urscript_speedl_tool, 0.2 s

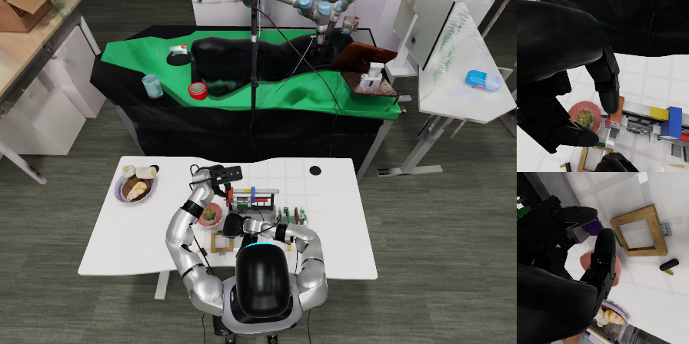R -90 1042 416, 13 98 14, -99 13 2, 16, tips -8 76 126, 1 101 124, -44 50 62. L -122 862 510, 36 86 -36, -28 -26 -92, 29, tips -15 -68 126, -14 -107 125, -52 -47 58. Camera 1138, -1 82 57, 100 1 0

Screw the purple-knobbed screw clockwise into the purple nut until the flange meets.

speedl(in_tool([-0.020, 0.004, 0.045, 0.44, -0.41, -0.25]), a=5) # right
rq_move(255) # right
set_thumb([0.000, 0.000, 0.000]) # right
set_index([0.000, 0.000, 0.000]) # right
set_middle([0.000, 0.000, 0.000]) # right
speedl(in_tool([0.000, 0.000, 0.000, 0.00, 0.00, 0.00]), a=5) # left
rq_move(168) # left
set_thumb([0.000, 0.000, 0.000]) # left
set_index([0.000, 0.000, 0.000]) # left
set_middle([0.000, 0.000, 0.000]) # left
